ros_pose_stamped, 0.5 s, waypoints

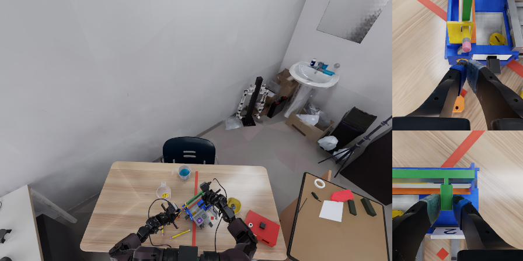R 389 -52 118, 46 40 -79, 66 -75 1, 12. L 299 92 92, 56 -64 -53, -75 -66 0, 0. Camera -66 -15 1238, 67 3 -74, 5 -100 1
right_pose: {position: {x: 0.3891, y: -0.0520, z: 0.1182}, orientation: {x: -0.885, y: -0.335, z: -0.303, w: 0.112}}
right_gripper: {position: 0.0120}
left_pose: {position: {x: 0.2986, y: 0.0916, z: 0.0920}, orientation: {x: 0.796, y: -0.363, z: 0.441, w: 0.199}}
left_gripper: {position: 0.0000}

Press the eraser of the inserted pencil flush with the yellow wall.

right_pose: {position: {x: 0.3891, y: -0.0520, z: 0.1179}, orientation: {x: -0.885, y: -0.336, z: -0.302, w: 0.111}}
right_gripper: {position: 0.0000}
left_pose: {position: {x: 0.3106, y: 0.0765, z: 0.0915}, orientation: {x: 0.797, y: -0.360, z: 0.442, w: 0.200}}
